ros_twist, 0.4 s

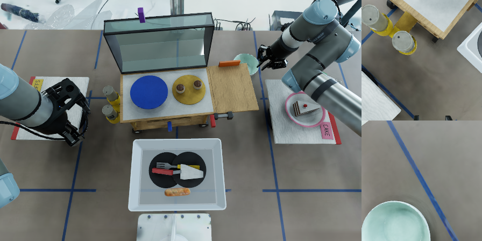R 698 -395 82, 11 19 -98, -52 -83 -22, 21. L 355 283 242, 0 0 -100, -73 -68 0, 36. Camera 177 -26 811, 35 -1 -94, -2 -100 0

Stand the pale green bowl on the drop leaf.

right_twist: {linear: {x: 0.006, y: 0.011, z: -0.053}, angular: {x: 0.00, y: 0.00, z: 0.00}}
right_gripper: {position: 0.022}
left_twist: {linear: {x: 0.000, y: 0.000, z: 0.000}, angular: {x: 0.00, y: 0.00, z: 0.00}}
left_gripper: {position: 0.036}
